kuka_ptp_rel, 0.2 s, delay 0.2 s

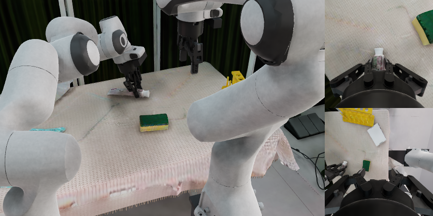R joints 0 -41 0 -154 0 112 44, 323 -252 304, -2 0 -100, -100 -1 2, 85. L joints -16 68 -20 -54 -1 118 54, 653 -170 23, -19 -28 -94, -83 55 0, 36. Camera -592 142 836, 78 -26 -57, -32 -95 1

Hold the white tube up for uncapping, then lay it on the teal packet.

L: PTP_REL {A1 0.43, A2 -3.20, A3 -0.21, A4 -1.54, A5 -0.31, A6 -1.61, A7 -0.56}
L: GRIP(0.3)
